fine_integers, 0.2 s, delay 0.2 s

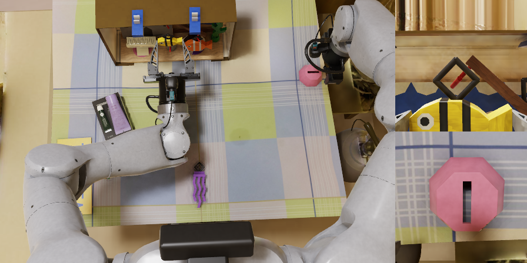R 490 -362 70, 0 0 -100, 100 -4 0, 81. L 527 60 178, 99 2 17, 2 -100 1, 62. Camera 91 11 1116, 22 -1 -98, -5 -100 0
48981,-36247,6987,22614,21775,25,8141,52718,6030,17817,-20161,-283,-23924,6158

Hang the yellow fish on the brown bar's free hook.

48989,-36232,6990,22617,21771,27,8254,52969,5725,18082,-19864,-306,-24176,2108
